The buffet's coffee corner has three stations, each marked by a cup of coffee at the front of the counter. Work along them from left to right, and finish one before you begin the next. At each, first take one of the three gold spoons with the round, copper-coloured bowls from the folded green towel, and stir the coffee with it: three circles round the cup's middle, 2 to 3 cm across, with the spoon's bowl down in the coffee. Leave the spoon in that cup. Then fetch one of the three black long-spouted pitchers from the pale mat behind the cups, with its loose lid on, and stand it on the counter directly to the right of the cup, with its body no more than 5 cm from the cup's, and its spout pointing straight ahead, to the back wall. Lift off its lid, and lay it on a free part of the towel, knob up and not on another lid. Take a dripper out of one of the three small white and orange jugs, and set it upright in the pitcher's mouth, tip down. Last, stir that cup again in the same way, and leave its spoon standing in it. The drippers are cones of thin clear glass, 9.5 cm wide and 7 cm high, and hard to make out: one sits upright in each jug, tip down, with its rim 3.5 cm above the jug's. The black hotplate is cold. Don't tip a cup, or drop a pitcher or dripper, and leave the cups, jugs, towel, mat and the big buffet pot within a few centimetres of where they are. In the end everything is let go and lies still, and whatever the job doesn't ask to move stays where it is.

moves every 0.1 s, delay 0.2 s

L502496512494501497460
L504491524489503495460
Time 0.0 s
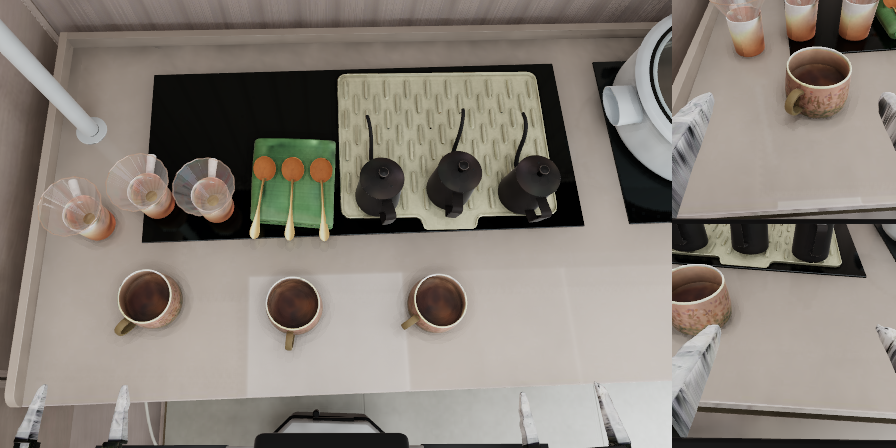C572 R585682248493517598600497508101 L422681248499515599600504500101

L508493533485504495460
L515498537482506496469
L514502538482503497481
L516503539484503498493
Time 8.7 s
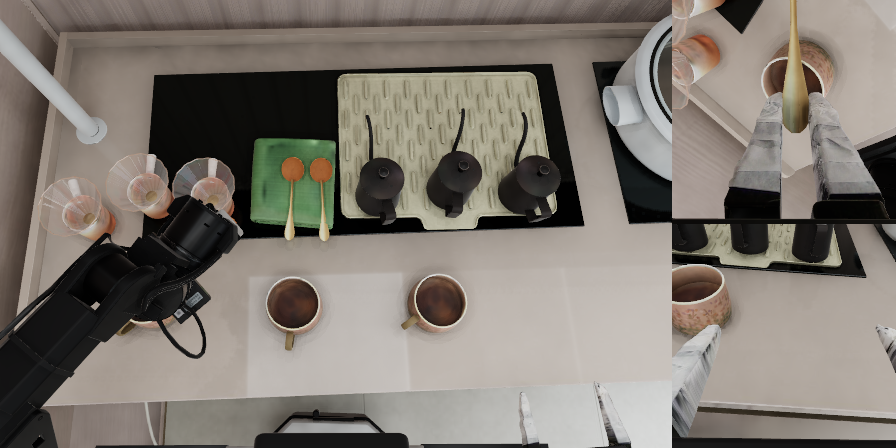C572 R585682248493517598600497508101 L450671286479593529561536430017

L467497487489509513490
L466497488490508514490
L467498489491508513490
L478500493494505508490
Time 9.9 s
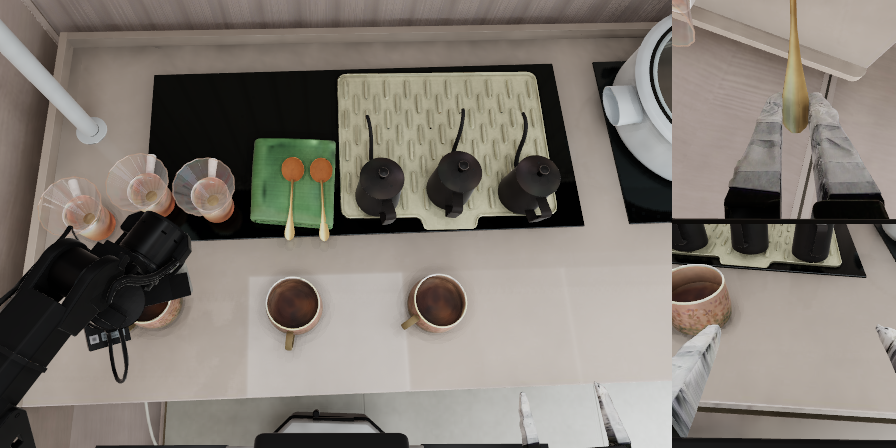C572 R585682248493517598600497508101 L425670275450586512523527407017

L491505498497502504490
L492505498497502504490
L493503498499501503490
L496502499
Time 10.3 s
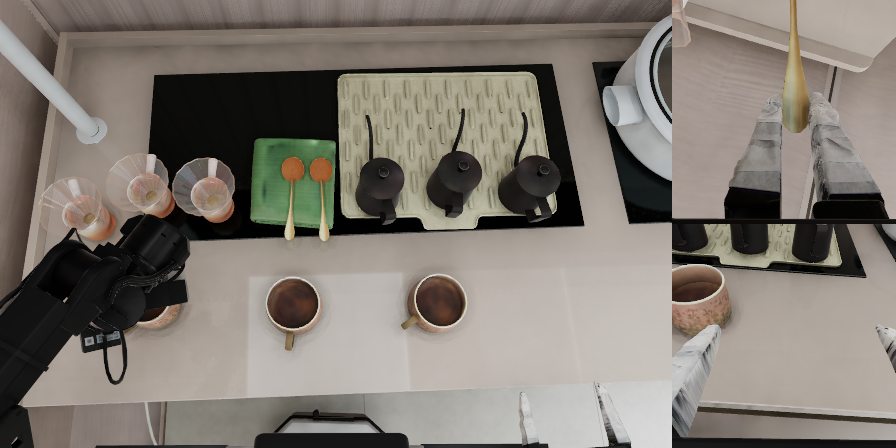C572 R585682248493517598600497508101 L423672274447584511518524405017

L498500500
hold
hold
hold
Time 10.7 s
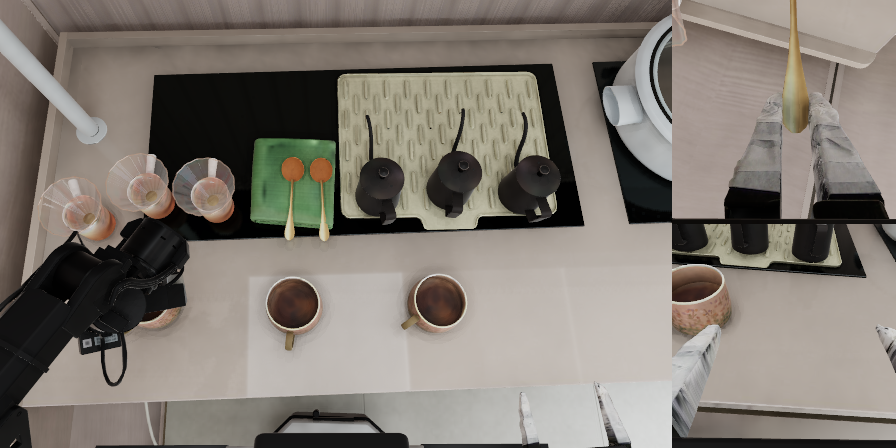C572 R585682248493517598600497508101 L422672274445583511517524404017

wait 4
L503508503497503504490
L507516507494505507490
L512522509491507509490
L514525510490508510490
L514526509490508510490
L514527509491508509490
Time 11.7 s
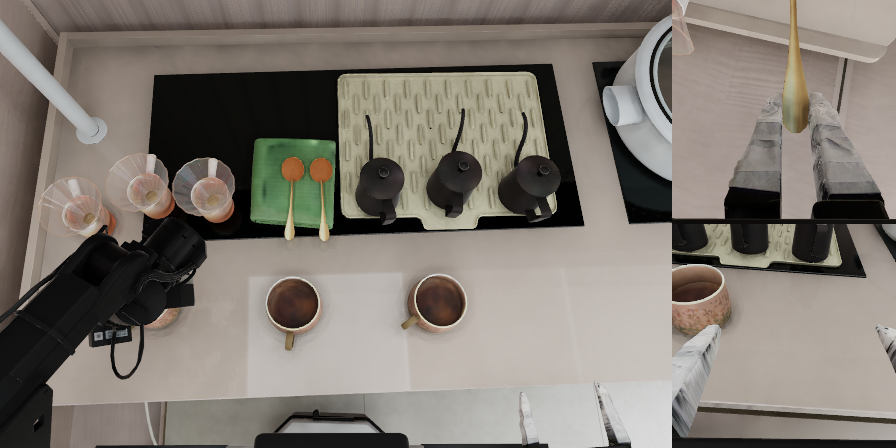C572 R585682248493517598600497508101 L423676276439578509510520402017

L510519513494506506490
L506510516496503503490
L497504514
L489503510
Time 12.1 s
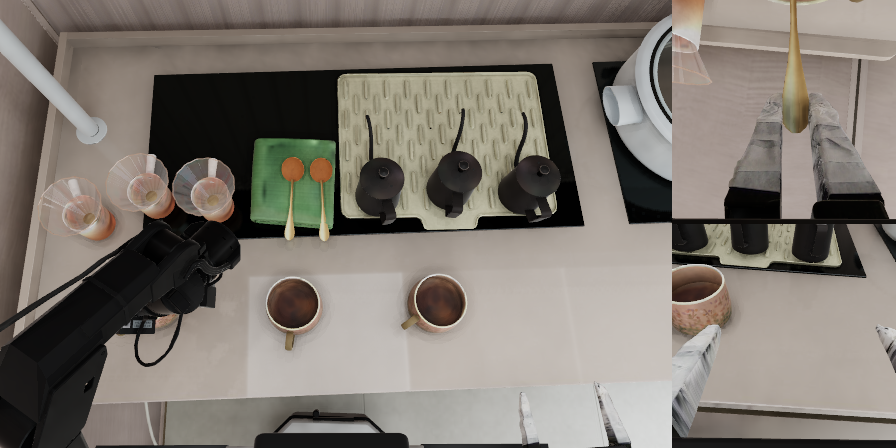C572 R585682248493517598600497508101 L427683281432573508500511401017

L484502502
L483501496
L486498489
L490497485
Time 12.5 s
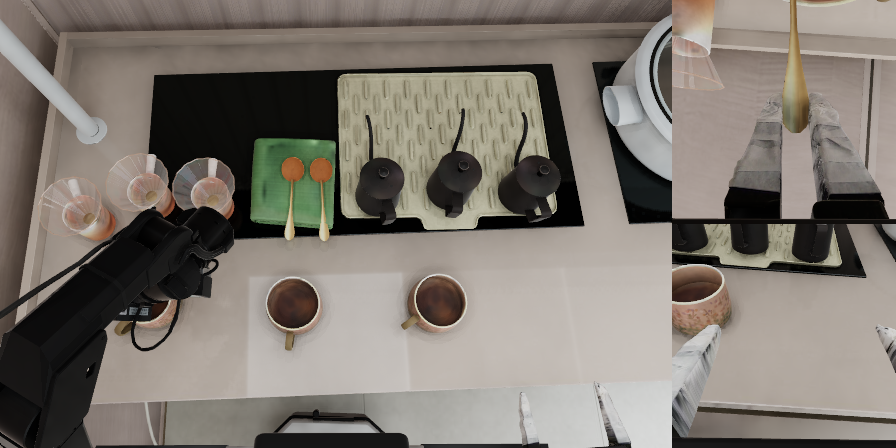C572 R585682248493517598600497508101 L423685284432573508499510400017

L498497484
L504498484
L511498487
L515499490
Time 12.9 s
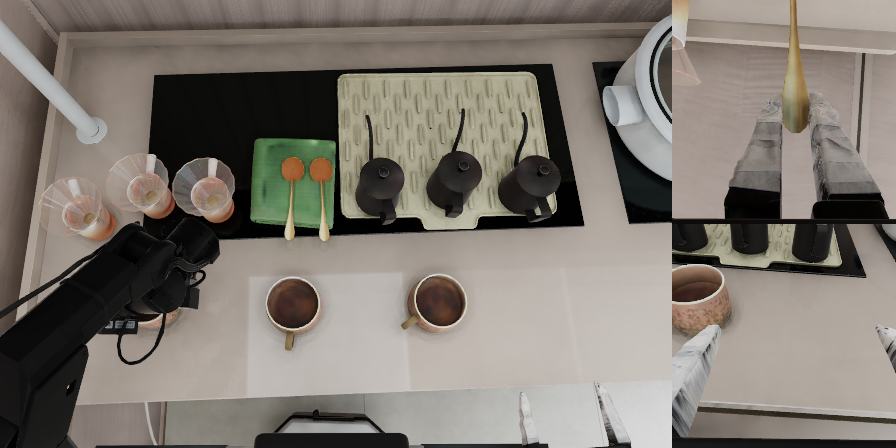C572 R585682248493517598600497508101 L420684279431572507501510401017

L518500497
L519501503
L516502510
L512503514
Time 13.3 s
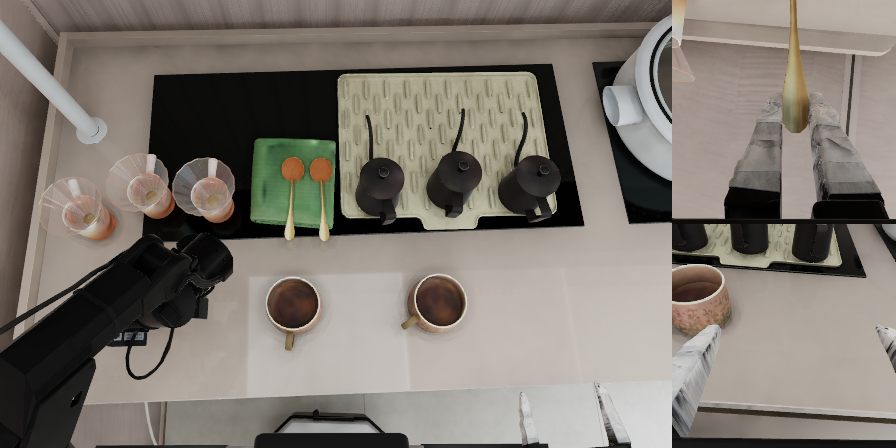C572 R585682248493517598600497508101 L425683276431572508500512401017

L504503515
L498503515
L491503512
L487502509
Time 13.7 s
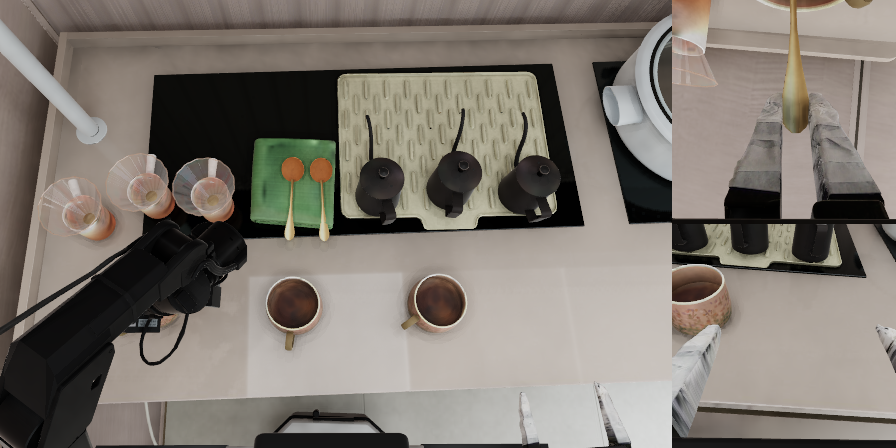C572 R585682248493517598600497508101 L428683281432573509499511401017

L484502502
L483501496
L486499489
L490497485
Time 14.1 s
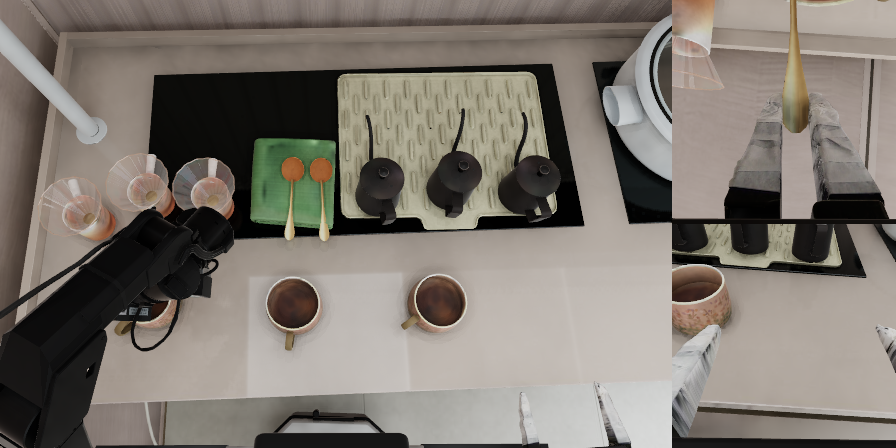C572 R585682248493517598600497508101 L423684284432573508499510400017

L498497484
L504497484
L511498487
L515499490
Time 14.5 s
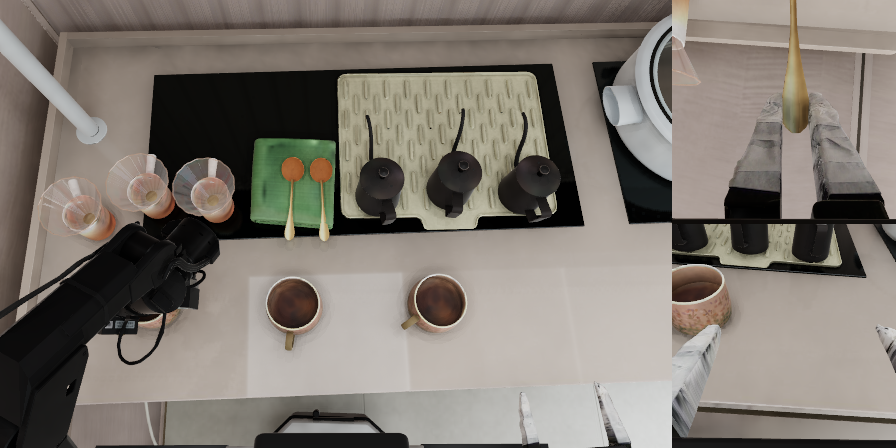C572 R585682248493517598600497508101 L420684279431572507501510401017

L518500497
L519501503
L516502510
L512503514
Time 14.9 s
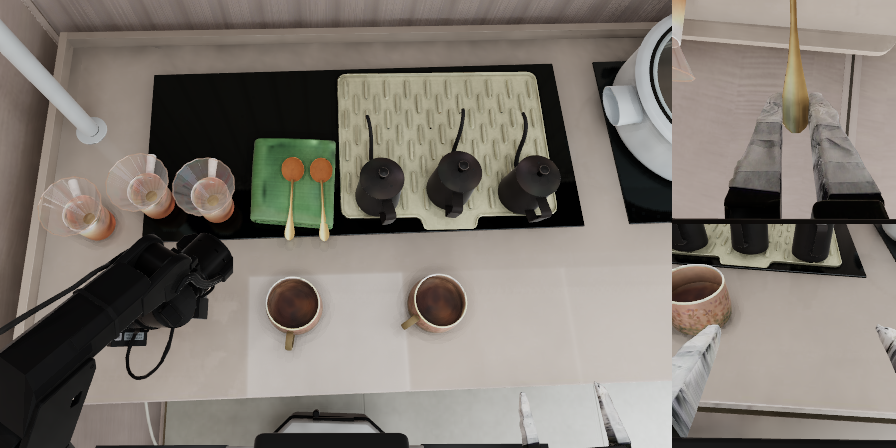C572 R585682248493517598600497508101 L425683276431572508500512401017

L504503515
L498504515
L491503511
L487502509
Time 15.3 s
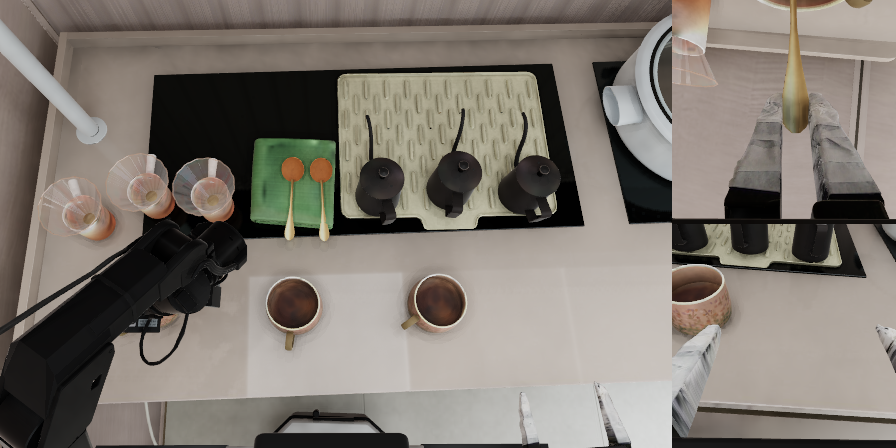C572 R585682248493517598600497508101 L428683281432573509499511401017

L484501502
L483500496
L487499489
L491498486
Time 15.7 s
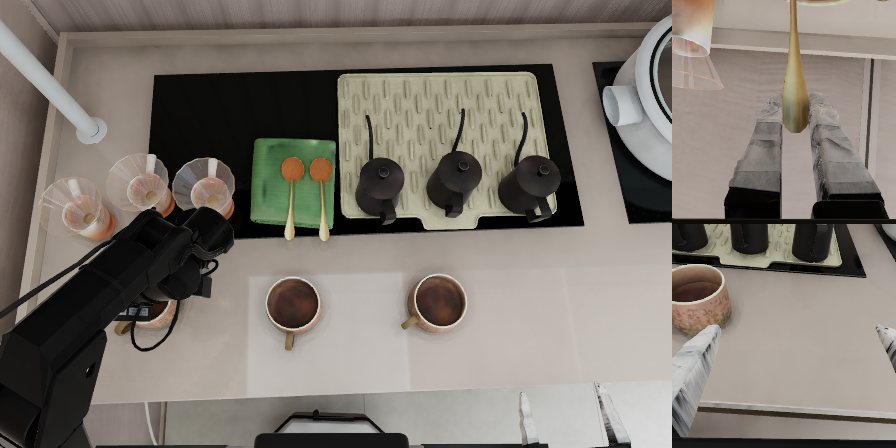C572 R585682248493517598600497508101 L423684284432573508499510400017

L498497484
L503497484
L511498488
L515499490
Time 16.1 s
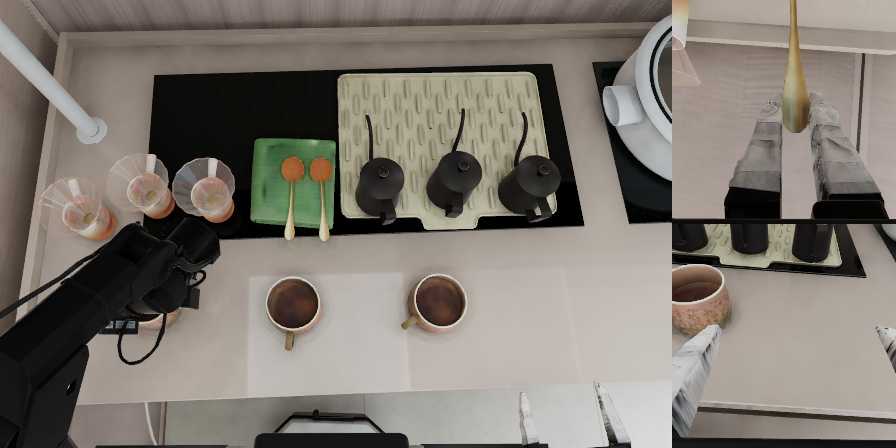C572 R585682248493517598600497508101 L420684279431572507500510401017

L518500497
L519501503
L516502510
L512503513
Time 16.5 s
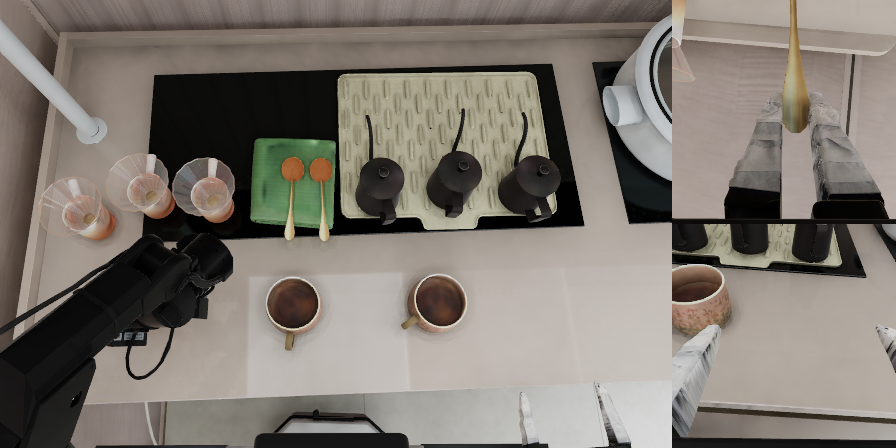C572 R585682248493517598600497508101 L425683276431572508500512401017

L504504515
L498504515
L491503512
L487502510
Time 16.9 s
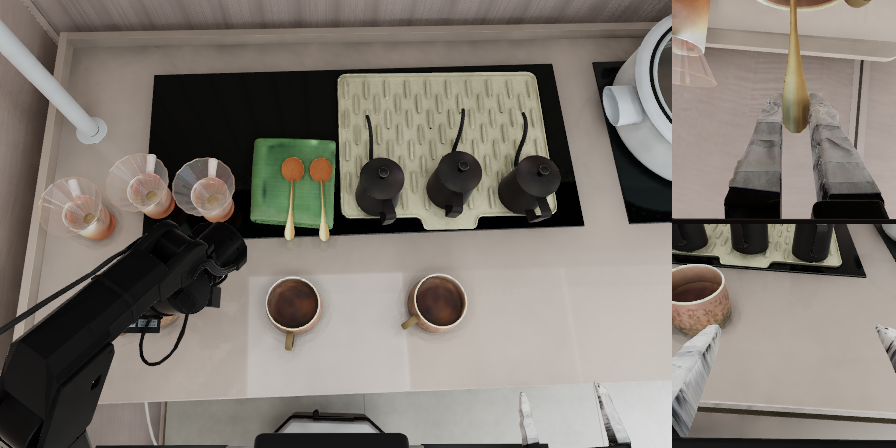C572 R585682248493517598600497508101 L428683281432573509499511401017

L489502494501494494490
L492503480503489488490
L491501480504487485490
L489500487504486485490
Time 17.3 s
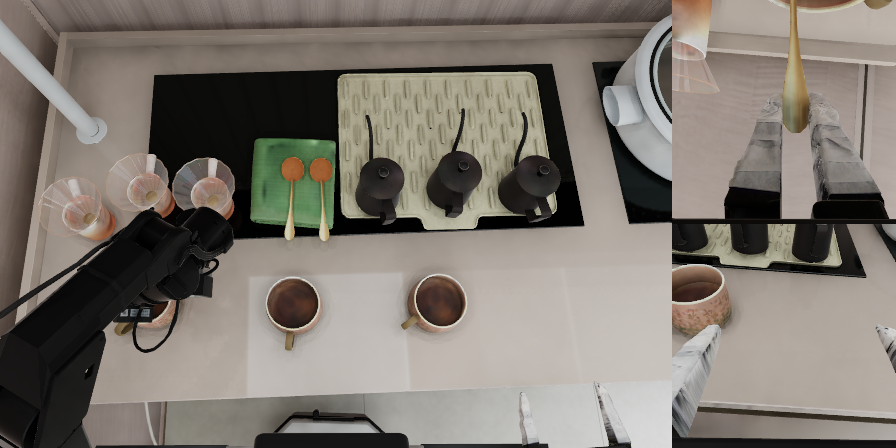C572 R585682248493517598600497508101 L425685282435576505504510401017

L487501492504486485490
L487503492504486485490
L487503492504486486490
L488503491504486486490
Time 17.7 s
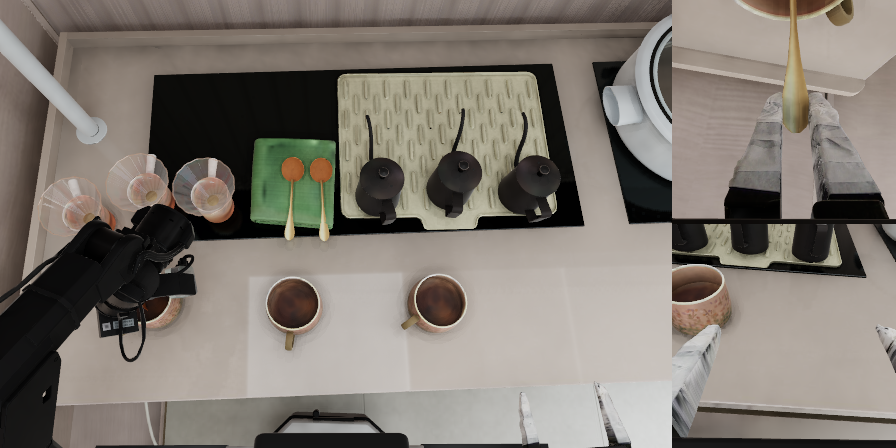C572 R585682248493517598600497508101 L421687277451587498523511403017

L490504491504486486490
L490505491504486486490
L492507492504487486490
L494507494503488489490
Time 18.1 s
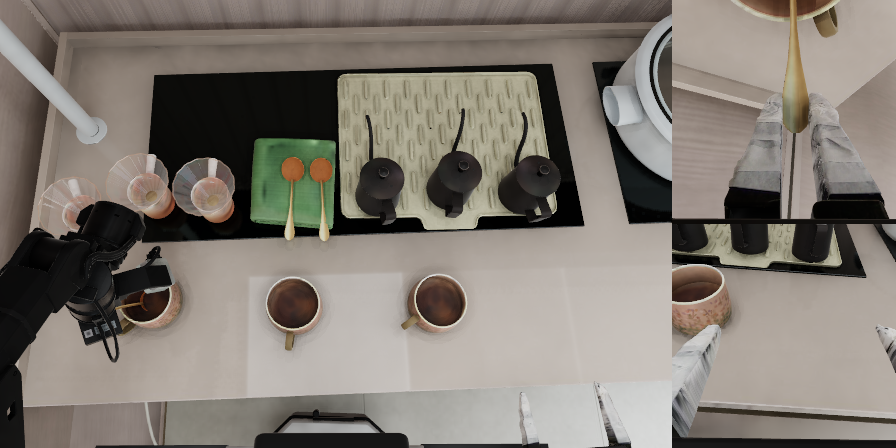C572 R585682248493517598600497508101 L418690274470595494542508410017

L495506495502490491490
L498503497502495495490
L500504498502495495490
L503505499502494493490
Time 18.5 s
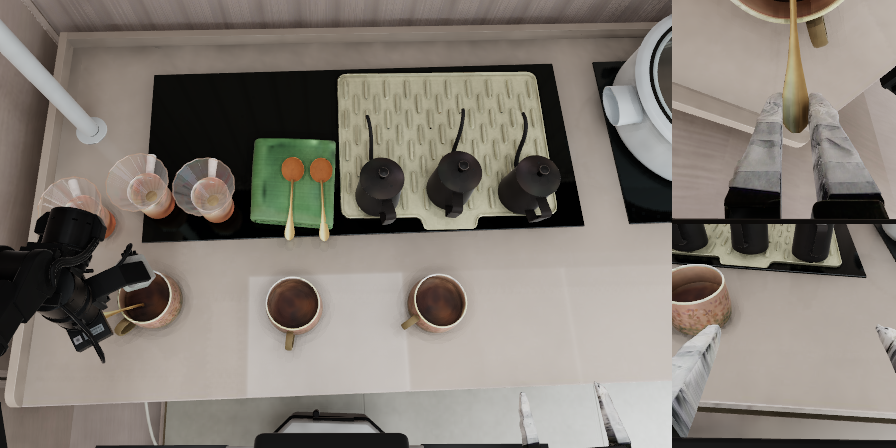C572 R585682248493517598600497508101 L417692272484599494555504417017

L502506500501493493490
L502505500501494494490
L502505500501495495490
L502503499501497497490
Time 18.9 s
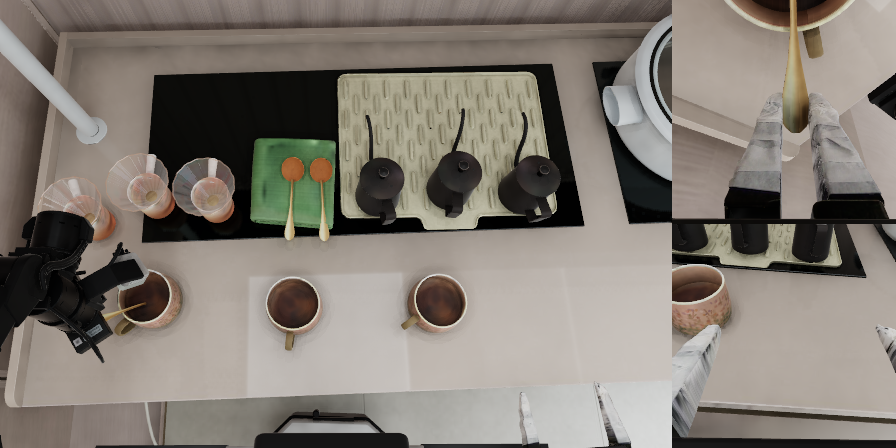C572 R585682248493517598600497508101 L417694271492600495561501421017

hold
hold
hold
hold
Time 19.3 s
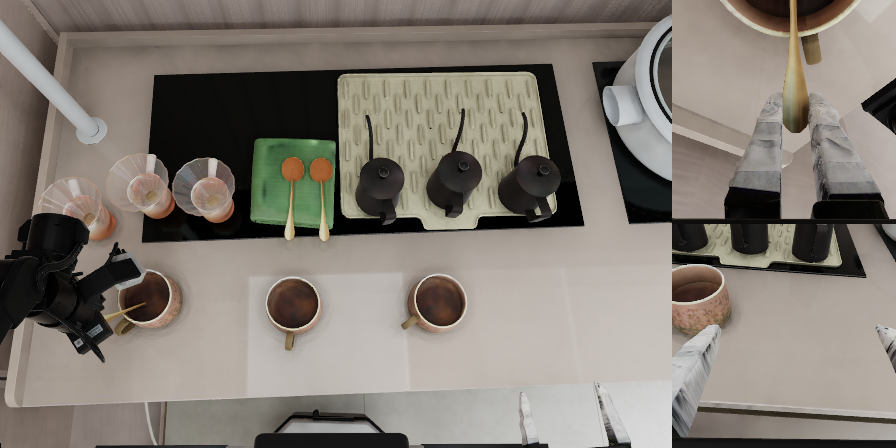C572 R585682248493517598600497508101 L418695271495600496563500423017

hold
hold
hold
L500500500500500500518
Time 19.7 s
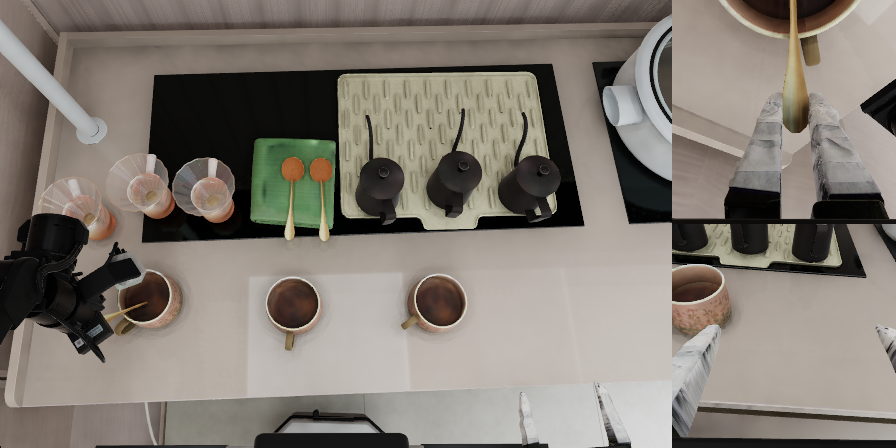C572 R585682248493517598600497508101 L418695271496600496564500423017

L500500500500500500518
L500500500500500500515
hold
hold
hold
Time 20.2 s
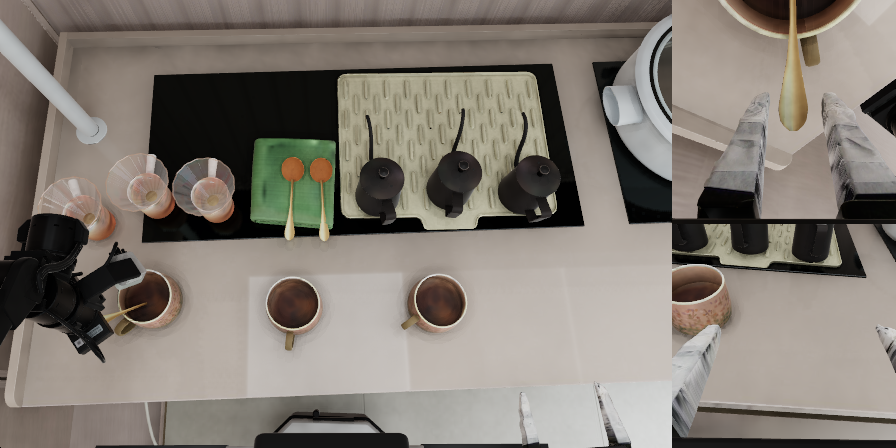C572 R585682248493517598600497508101 L418695271496600496564500423033

hold
L501484501
L502468502
L513468510505498497540
L524476516508497495540
L532486517508498495540
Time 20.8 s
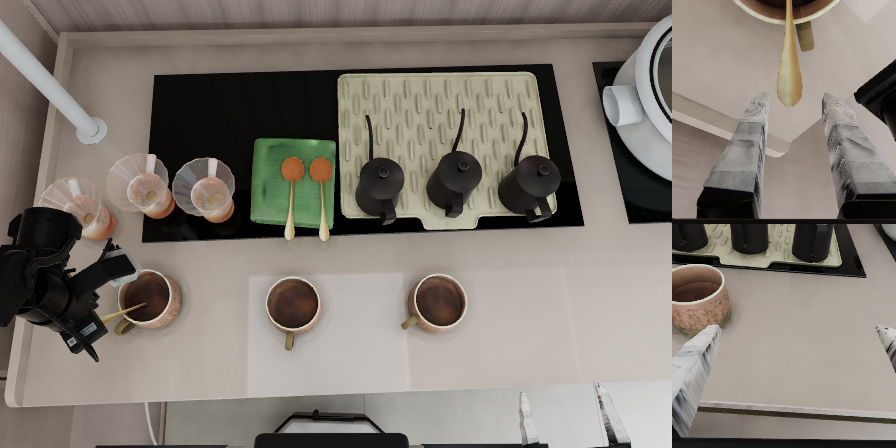C572 R585682248493517598600497508101 L419689272497600496565499424040

L535491517508499495535
L537495517507499495522
L537496517507499495509
L538497517507499495500
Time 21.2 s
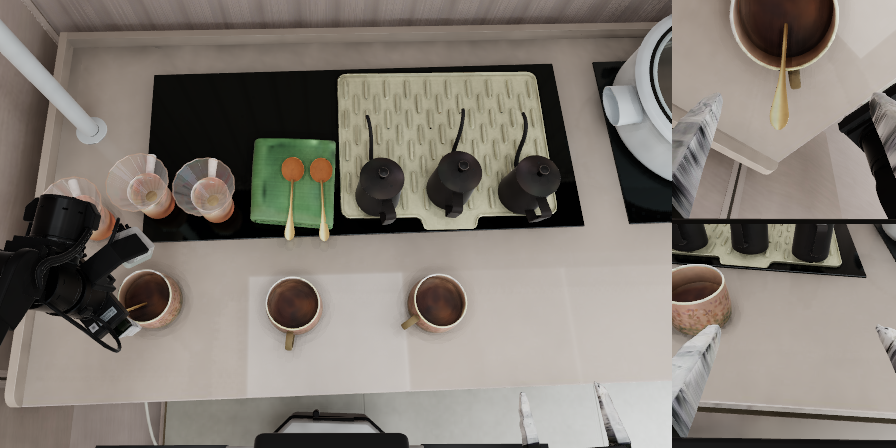C572 R585682248493517598600497508101 L429683278503600507571503429095

L538499517507499495500
L538500517507499495500
L537501517507499495500
L537502517507499496500
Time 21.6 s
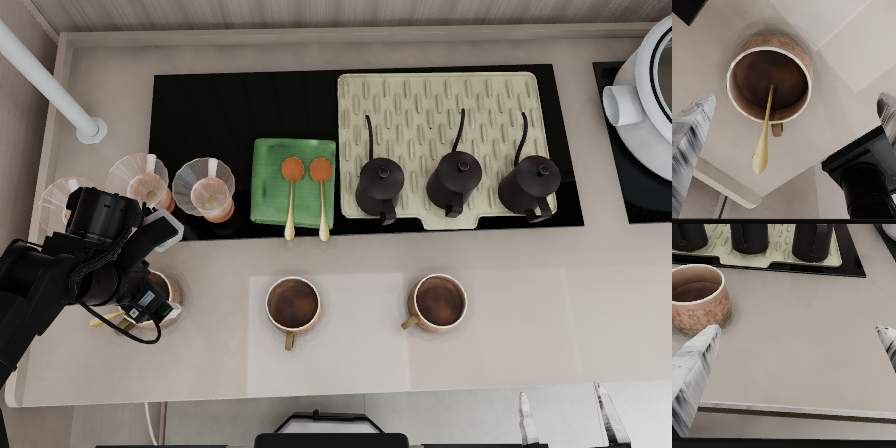C572 R585682248493517598600497508101 L442682285510598518575505434099

L536502516506499496500
L537503516506499496500
L536503517507498496500
L537503516507498496500
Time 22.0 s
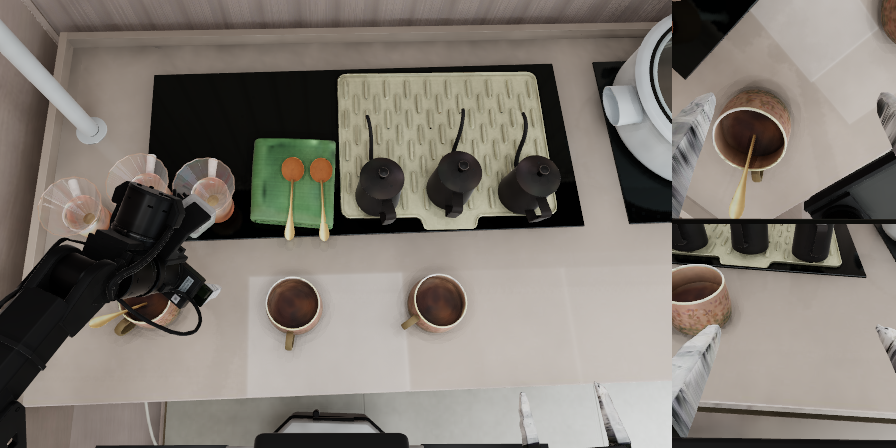C572 R585682248493517598600497508101 L455681292516595529579506438099

L537503516506498496500
L538503516506498496500
L538504516506498496500
L538505516506498497500
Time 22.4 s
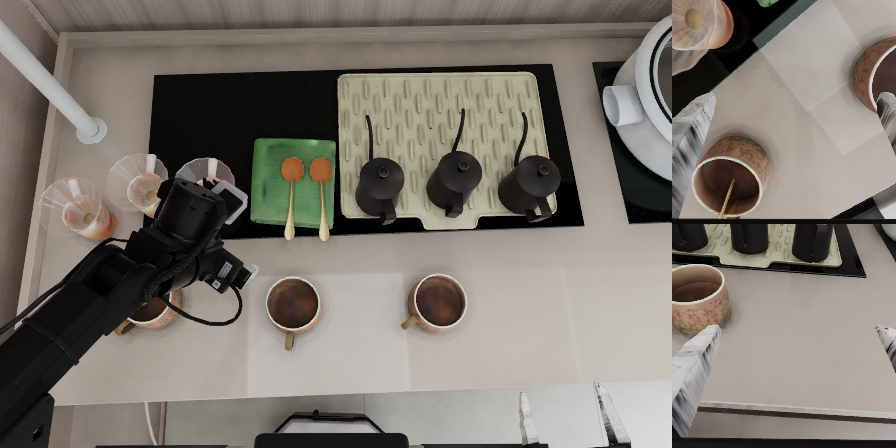C572 R585682248493517598600497508101 L468680298520590539583506444099

L537505516506498497500
L538505516506498496500
L538506515506498496500
L538506515507498496500
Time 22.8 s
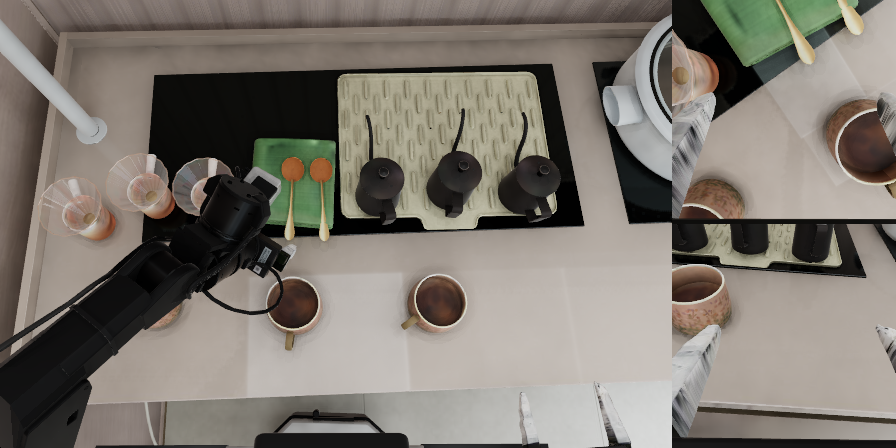C572 R585682248493517598600497508101 L481680305523584549586506449099

L538507516506498497500
L538507515506497497500
L538507516506497496500
L539508515506498496500
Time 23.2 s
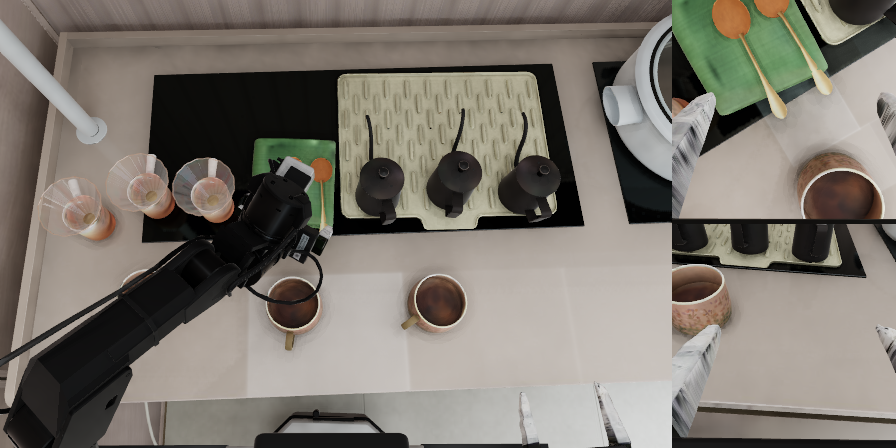C572 R585682248493517598600497508101 L494679312526577559589505454099

L538508516506497497500
L538509516506497497500
L537510514506497497500
L526512508503498499500
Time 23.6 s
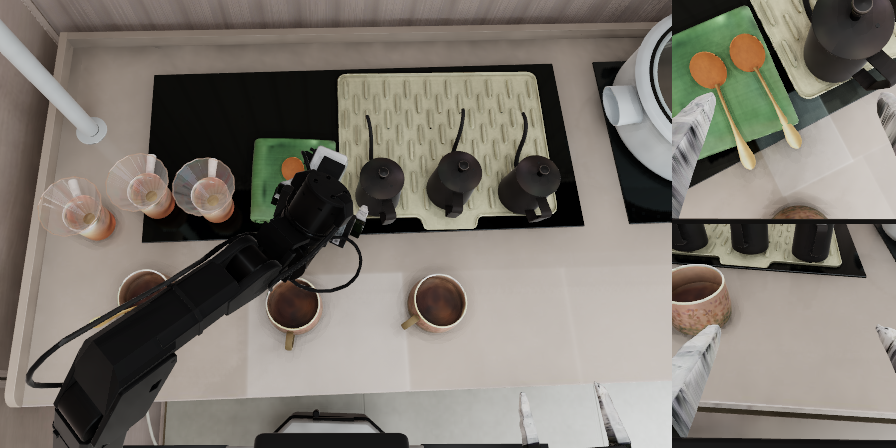C572 R585682248493517598600497508101 L506678319528568568591503460099

L522511506502499499500
L520508508503499499500
L519507507503499499500
L517508505502499499500
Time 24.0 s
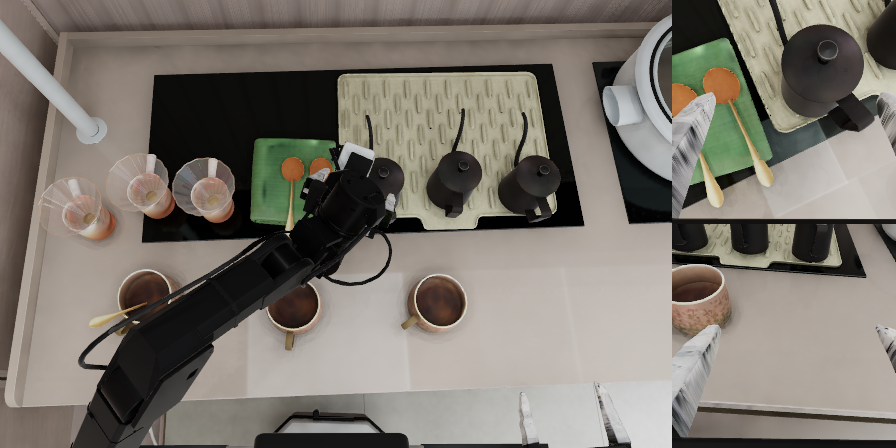C572 R585682248493517598600497508101 L515679323528563572593501463099

L512508503
L510506503501499500500
L509505503
L509505502501499500500
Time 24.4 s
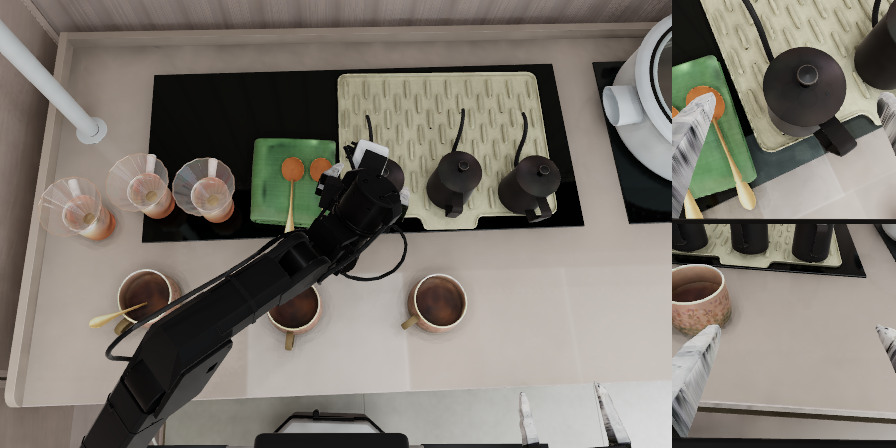C572 R585682248493517598600497508101 L520679326529560575593500464099

L509506502
L510506502501499500500
L509505502
L506507500
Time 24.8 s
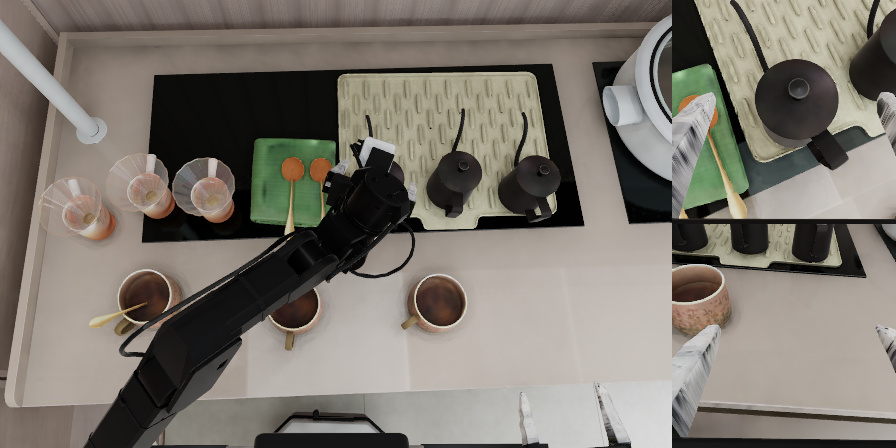C572 R585682248493517598600497508101 L523679328528558577594499466099

L503507499
L501505498
L501504499
L501503499
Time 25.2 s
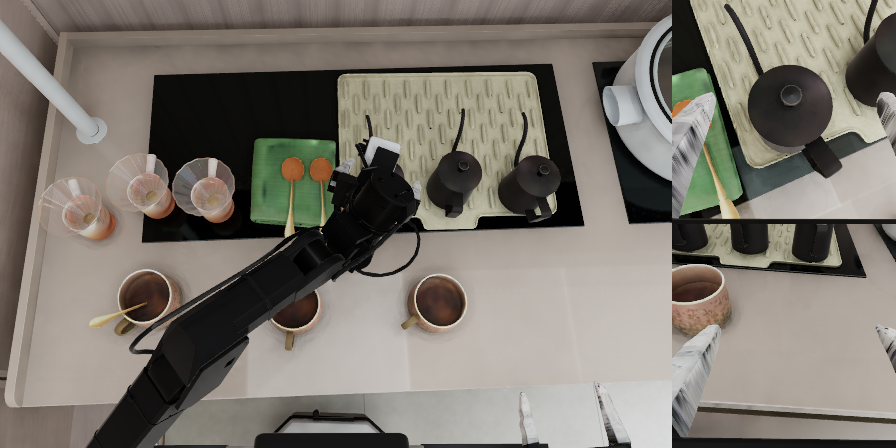C572 R585682248493517598600497508101 L524680328528557577594499466099

L501502499
L501502499
hold
hold
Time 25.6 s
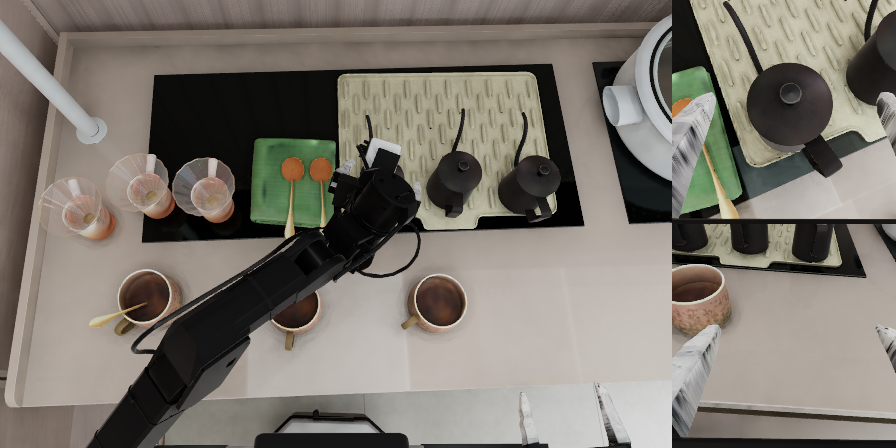C572 R585682248493517598600497508101 L525680328528558577594500466099

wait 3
L500510503
L501520506
L500530507
L499534508
L499535508
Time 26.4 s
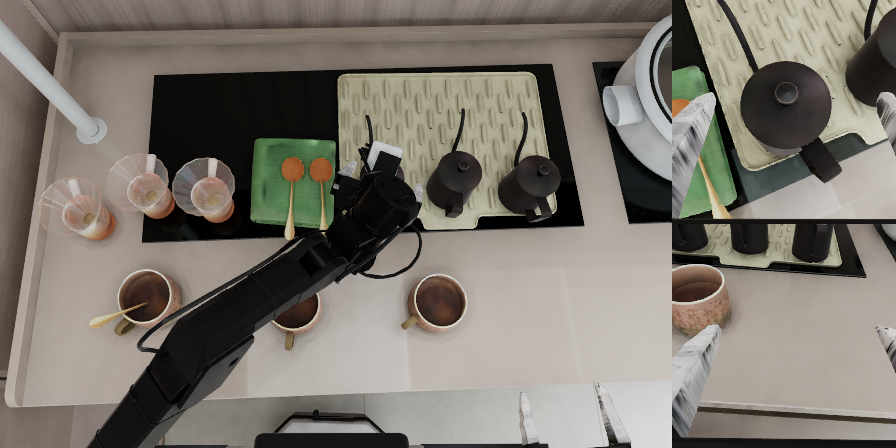C572 R585682248493517598600497508101 L526684329528557577594499466099

L499533508
L500529506
L499525505
L499519504
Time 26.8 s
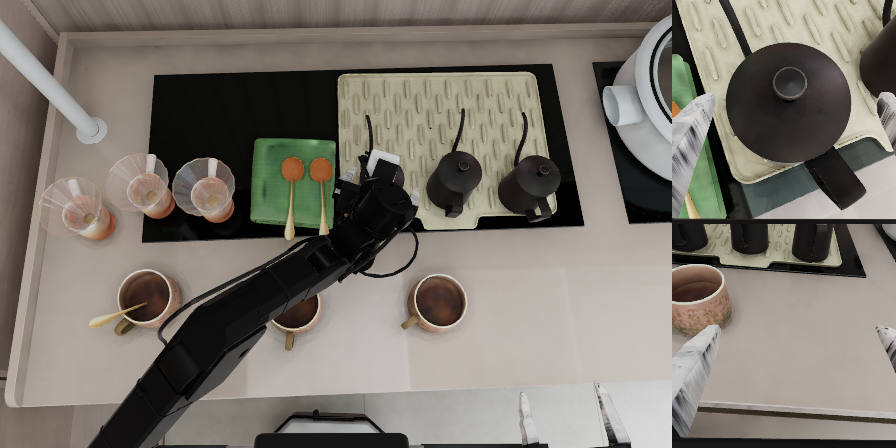C572 R585682248493517598600497508101 L526695331528557577594499467099

L499514504
L499508503500500501460
L499504502500500501460
L499501502500500500460
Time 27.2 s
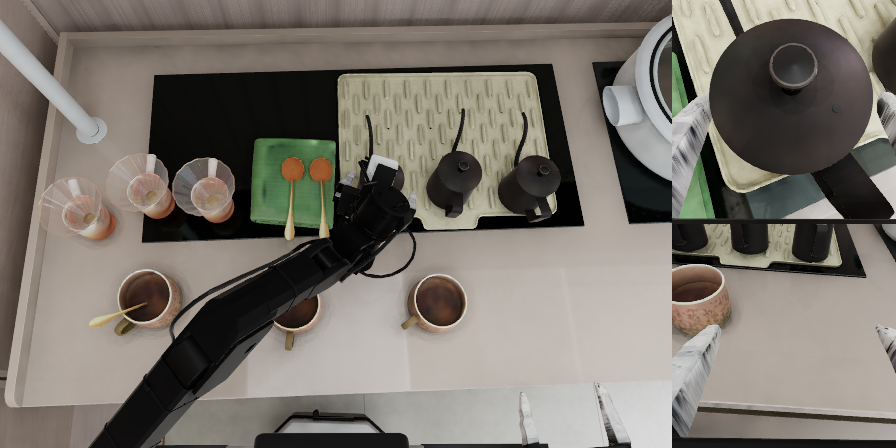C572 R585682248493517598600497508101 L526701332527558577594500467093

L499501501500501500460
L499501501500501500460
L499501501500501500460
L499492501
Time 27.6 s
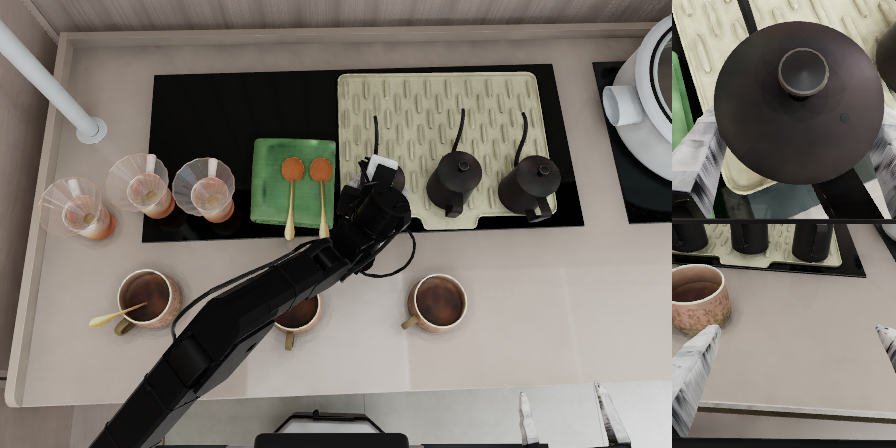C572 R585682248493517598600497508101 L526701332527557577594500467074

L499484501
L499471501
L500460502
L502464503503499497490
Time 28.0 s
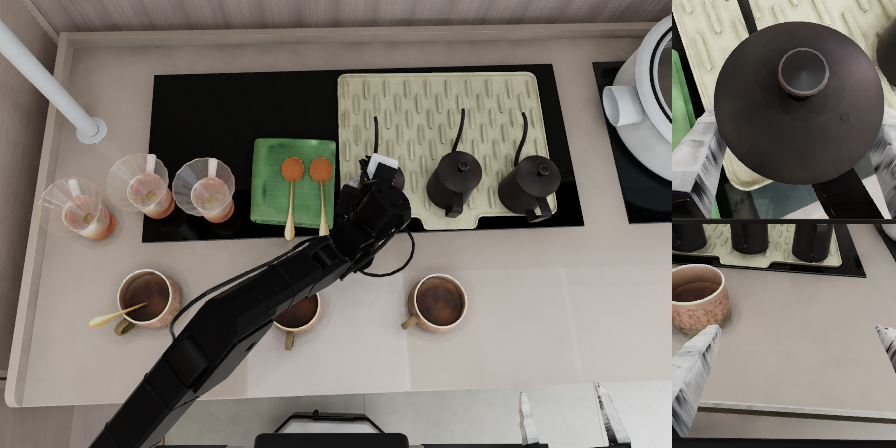C572 R585682248493517598600497508101 L525701331526560575594502466074

L503474503504499496490
L502487501502500498490
L501490501
L502489501502500498490
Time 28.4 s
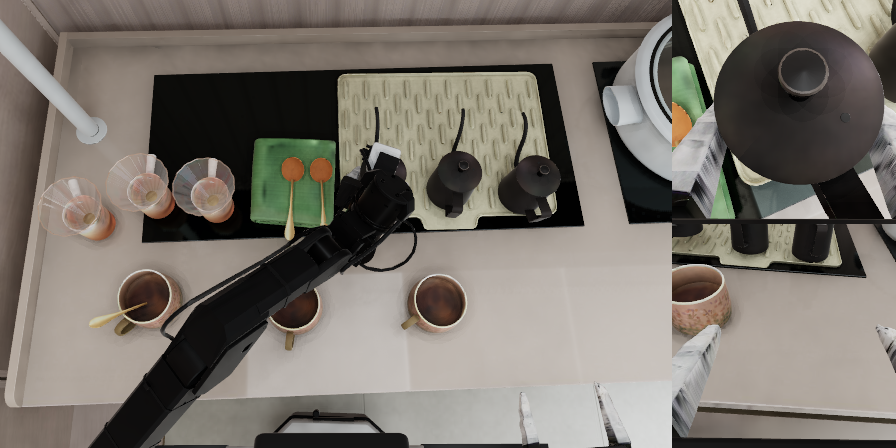C572 R585682248493517598600497508101 L525694332526560576594502466074

L502489502503499498490
L501490501502500498490
L501492500
L501494500
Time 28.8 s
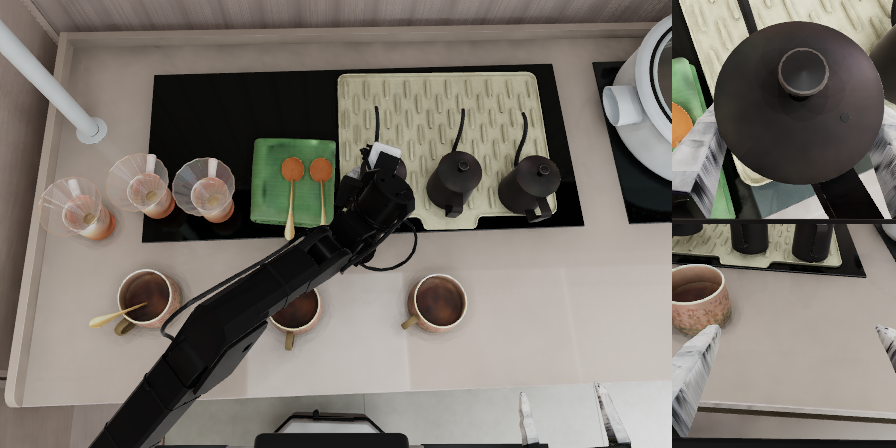C572 R585682248493517598600497508101 L525693332526559576594502466074

L501497500
hold
hold
hold
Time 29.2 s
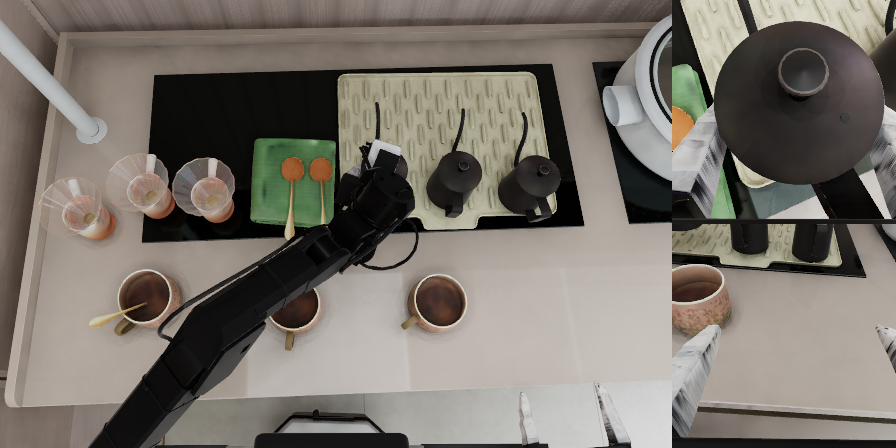C572 R585682248493517598600497508101 L526691332527558577594501466074

hold
L492493492
L485485485
L479478478
L477473476502500498490
L474475474502500497490
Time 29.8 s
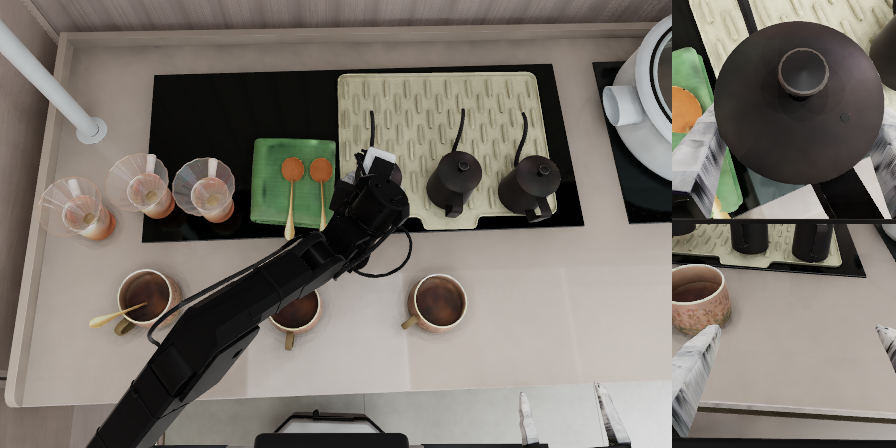C572 R585682248493517598600497508101 L522692329526560575594502466074

L472478474
L470482474
L470484475
L469486475
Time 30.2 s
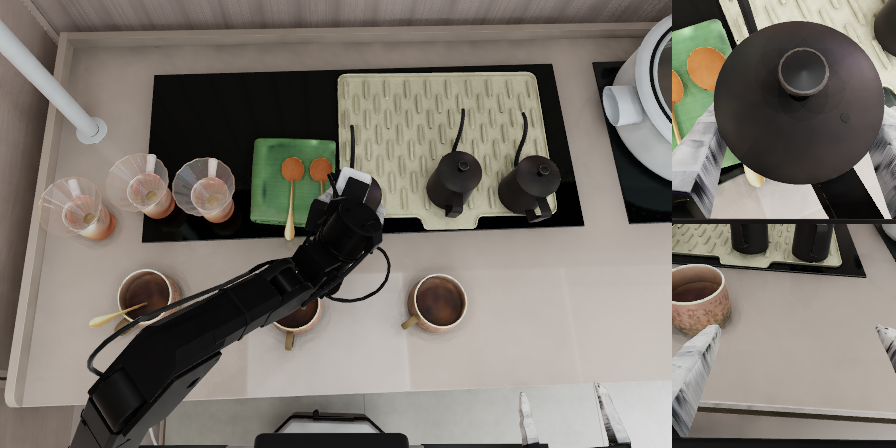C572 R585682248493517598600497508101 L513687319527560575594501465074

L469487476502500499490
L469488476
L469490476
L469491476
